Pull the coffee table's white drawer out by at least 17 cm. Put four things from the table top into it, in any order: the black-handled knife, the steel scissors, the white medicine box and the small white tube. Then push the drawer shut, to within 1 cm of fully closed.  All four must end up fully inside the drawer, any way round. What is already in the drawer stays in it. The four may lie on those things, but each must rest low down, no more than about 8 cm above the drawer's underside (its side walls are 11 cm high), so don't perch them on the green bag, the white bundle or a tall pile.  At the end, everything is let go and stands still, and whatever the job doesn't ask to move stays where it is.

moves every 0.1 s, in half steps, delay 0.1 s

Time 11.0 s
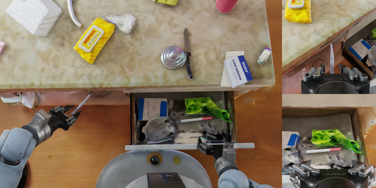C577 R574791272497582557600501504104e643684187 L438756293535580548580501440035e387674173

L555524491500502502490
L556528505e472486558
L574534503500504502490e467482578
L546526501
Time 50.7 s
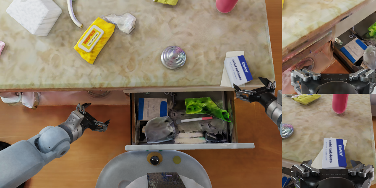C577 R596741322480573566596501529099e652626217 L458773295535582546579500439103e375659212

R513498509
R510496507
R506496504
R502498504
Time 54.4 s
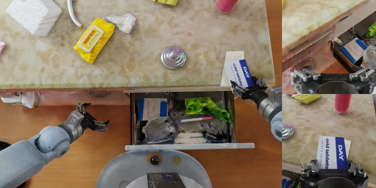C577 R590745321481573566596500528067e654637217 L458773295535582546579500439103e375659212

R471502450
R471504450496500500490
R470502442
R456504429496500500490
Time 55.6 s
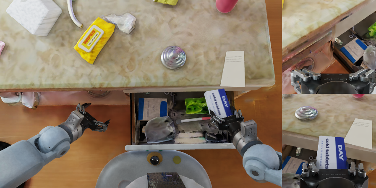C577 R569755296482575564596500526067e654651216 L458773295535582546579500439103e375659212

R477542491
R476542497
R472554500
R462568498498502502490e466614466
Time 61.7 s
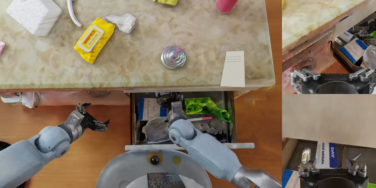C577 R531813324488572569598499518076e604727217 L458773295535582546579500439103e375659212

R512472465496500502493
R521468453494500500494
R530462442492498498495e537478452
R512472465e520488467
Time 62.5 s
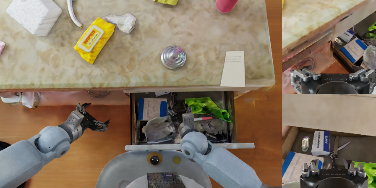C577 R540803306489578562598499519064e617719204 L458773295535582546579500439103e375659212

R514480461496498502493
R525480449494498500494
R534478436492500498495
R514484461
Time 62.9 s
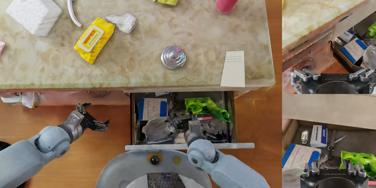C577 R545799298489580559598500519059e623714200 L458773295535582546579500439103e375659212

R517486459496498500493e532468494
R527484448494498500494e543456491
R534484434492498500495
R517488459
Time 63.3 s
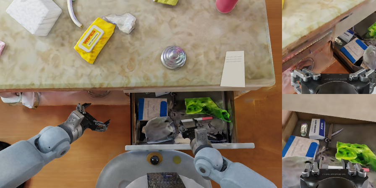C577 R550796286489583555598500520052e631706197 L458773295535582546579500439103e375659212

R518488461494500500493
R525486447492500498493
R534484436492500498495
R519488459
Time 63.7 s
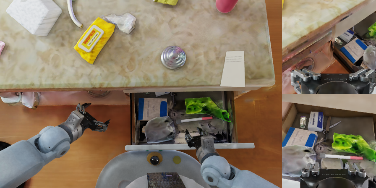C577 R556794276490585551598500520046e636698194 L458773295535582546579500439103e375659212

R521488459496500500494
R527486448494500500494
R532486434490498497495
R519488459
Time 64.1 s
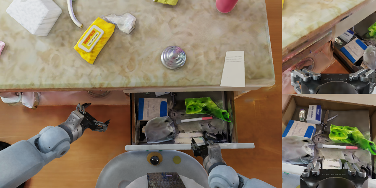C577 R561792266490588547598500521040e642688193 L458773295535582546579500439103e375659212

R519490459494500500493
R527492448494500500493
R532494438492498500495
R527514448492498500495
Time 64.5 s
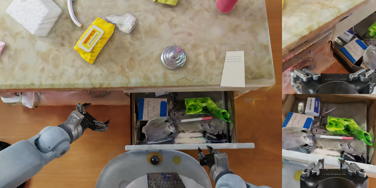C577 R566790258491589544598500521034e646680193 L458773295535582546579500439103e375659212

R523534459494500500500e501488486
R516530475e495502482
R511532491
R504534502
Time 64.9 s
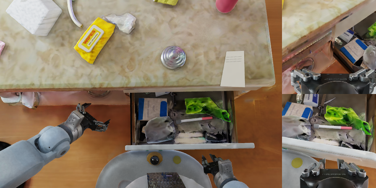C577 R569795251490591541598501521031e647677192 L458773295535582546579500439103e375659212

R504536502
R502530502
R502524502
R502520502
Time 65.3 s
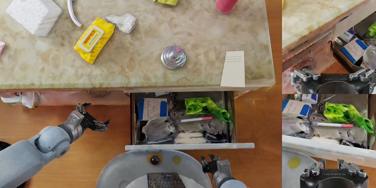C577 R569801251490591541598501521031e645680191 L458773295535582546579500439103e375659212

R500516502
R500514502
R500512502
R500512500
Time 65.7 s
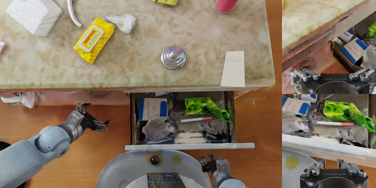C577 R570804251491591541598501521031e644682190 L458773295535582546579500439103e375659212

R500512502
R500508500
R500504502
hold
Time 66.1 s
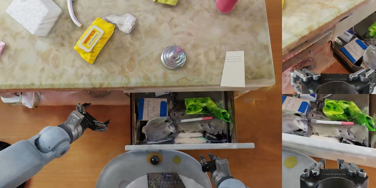C577 R570805251491591541598501521031e643684190 L458773295535582546579500439103e375659212

hold
R497500522
R495502542
R499500556
R501500554
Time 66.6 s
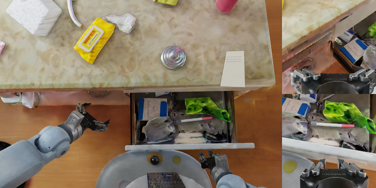C577 R569806256490591540598501521031e643686191 L458773295535582546579500439103e375659212

R500498564
R497498576
R500492570e487528509
R501492574
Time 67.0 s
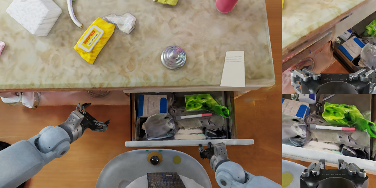C577 R569806268490591540598501521030e641691194 L458773295535582546579500439103e375659212

R500498570
R499498578
R500492590
R502492592
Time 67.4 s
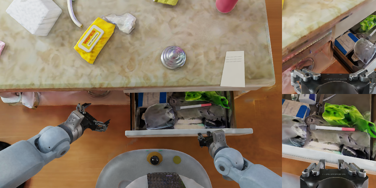C577 R568806280490592539598501522030e638697198 L458773295535582546579500439103e375659212

R503494588e491526554
R503494588e494522562
R503496586
R501496580
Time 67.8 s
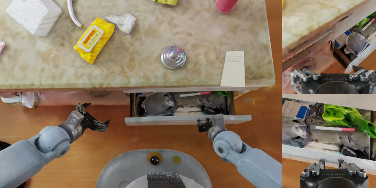C577 R568806293490591539598501521030e636701206 L458773295535582546579500439103e375659212

R503496556
R501496544e505496548
R500498540e509490555
R505496542
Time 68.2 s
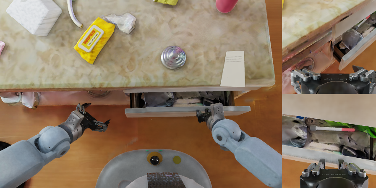C577 R567806303490591540598502521030e635704213 L458773295535582546579500439103e375659212

R506494540
R502498530
R501498524e506488538
R501498522e509482543
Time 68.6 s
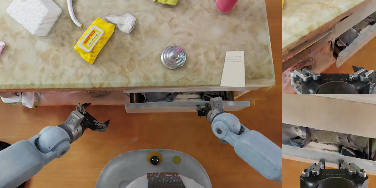C577 R567806308490591540598501521030e635703218 L458773295535582546579500439103e375659212

R505496522
R505496522
R503496520
R501498518e504486530
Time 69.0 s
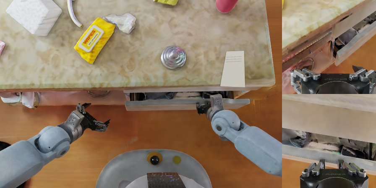C577 R567806311490591540598501521030e636701224 L458773295535582546579500439103e375659212

R501498514e506486528
R505496510
R505496508
R506496506
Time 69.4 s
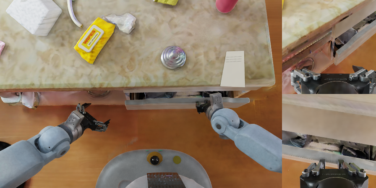C577 R567806312490591540598501521030e637700226 L458773295535582546579500439103e375659212

R504496506
R504496506
R502498506
R502498506
R502498504
R502498504
R502498504
R502498504
R502498504
R502498504
R502498504
R502498504
R501490482
R502482460
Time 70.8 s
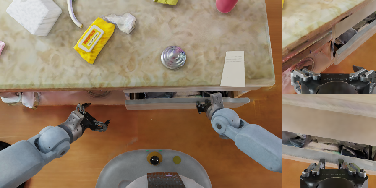C577 R568805312491591541598500520030e638698225 L458773295535582546579500439103e375659212

R498460432498498500528
R491446413496496500528
R489424423496498502540
R486414429496498504540e537430486
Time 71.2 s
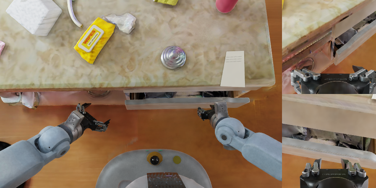C577 R570796303493590542598499520056e643692222 L458773295535582546579500439103e375659212

R487444457498496504540e524454495
R486484475498496502527
R491506483496498502513
R493506484
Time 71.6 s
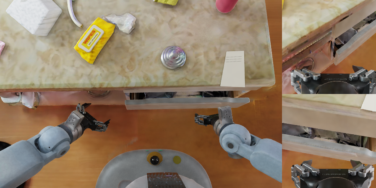C577 R569786298491590542598500521100e647684220 L458773295535582546579500439103e375659212

R493506484
R495506484
R497506488
R497504492
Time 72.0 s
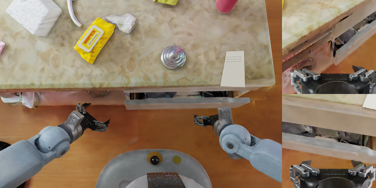C577 R568786296491591541598500521102e647684220 L458773295535582546579500439103e375659212

R498502496
hold
hold
hold
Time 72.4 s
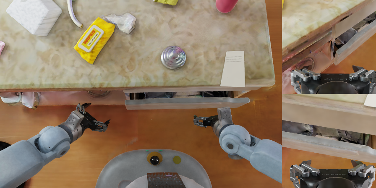C577 R568787296491591541598501521102e647684220 L458773295535582546579500439103e375659212

hold
hold
hold
hold
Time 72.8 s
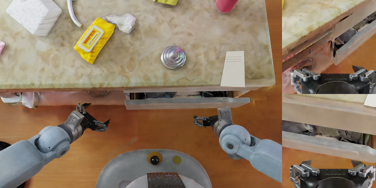C577 R568787296491591541598501521102e647684220 L458773295535582546579500439103e375659212

hold
hold
hold
hold
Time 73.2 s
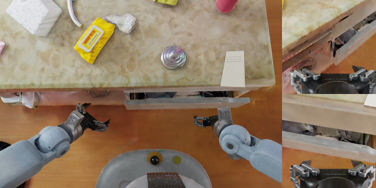C577 R568787296491591541598501521102e647684220 L458773295535582546579500439103e375659212

hold
hold
hold
hold
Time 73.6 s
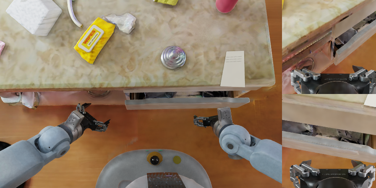C577 R568787296491591541598501521102e647684220 L458773295535582546579500439103e375659212

done
